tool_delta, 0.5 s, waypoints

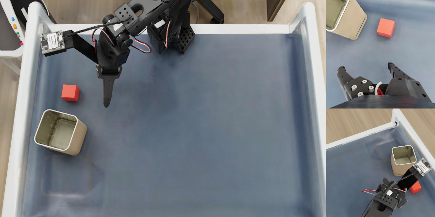R -142 652 241, -34 91 -25, -22 17 96, 69. Camera 712, -1 96 26, 100 1 0

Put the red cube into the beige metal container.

R550511517495504525483
